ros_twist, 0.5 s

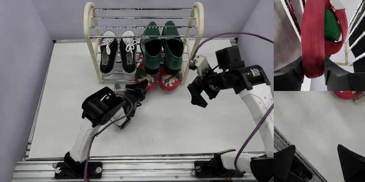R 245 -196 254, 34 47 -82, 79 -61 -3, 87. L 414 5 60, 96 -25 -10, 10 0 99, 30. Camera -144 44 952, 50 0 -87, -1 -100 -1

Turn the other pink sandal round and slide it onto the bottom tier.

right_twist: {linear: {x: 0.000, y: 0.000, z: 0.000}, angular: {x: 0.00, y: 0.00, z: 0.00}}
right_gripper: {position: 0.088}
left_twist: {linear: {x: 0.000, y: 0.001, z: 0.000}, angular: {x: -0.01, y: 0.01, z: 0.00}}
left_gripper: {position: 0.000}
